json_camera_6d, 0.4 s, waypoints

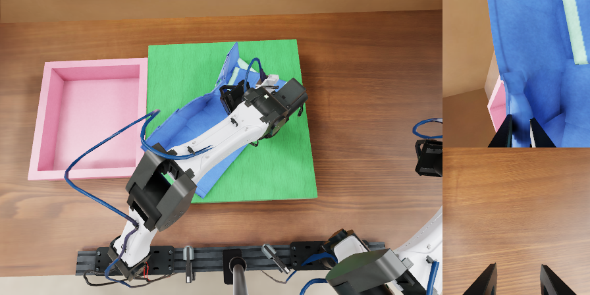R 451 -2 703, 8 -36 93, 99 10 -4, 33. L 5 -139 787, -51 -50 70, 35 62 70, 11. Camera 885, -1 -31 -95
{"right": {"position": [0.451, -0.002, 0.703], "rotation": [0.080, -0.926, -0.370, 0.994, 0.104, -0.044], "gripper": 0.033}, "left": {"position": [0.005, -0.139, 0.787], "rotation": [0.787, -0.600, 0.145, 0.346, 0.624, 0.701], "gripper": 0.011}}

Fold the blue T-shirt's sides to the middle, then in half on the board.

{"right": {"position": [0.451, -0.002, 0.704], "rotation": [0.081, -0.926, -0.369, 0.994, 0.104, -0.042], "gripper": 0.032}, "left": {"position": [0.022, -0.123, 0.809], "rotation": [0.765, -0.632, 0.125, 0.294, 0.515, 0.805], "gripper": 0.000}}
